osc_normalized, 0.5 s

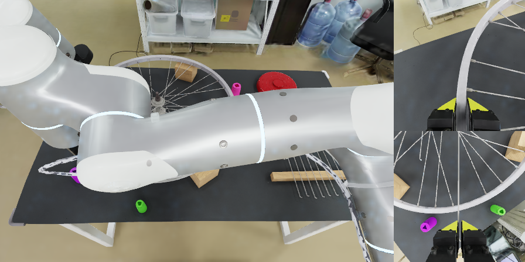R 415 246 175, 7 3 -100, -61 -79 -7, 4. L 797 388 84, 32 -13 -94, -39 -92 0, 14. Camera 150 15 722, 56 -4 -83, -1 -100 4

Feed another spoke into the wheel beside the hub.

[0.024, 0.437, -0.052, 0.011, 0.011, -0.072, 1.00, 0.000, 0.000, 0.000, 0.000, 0.000, 0.000, 1.00]
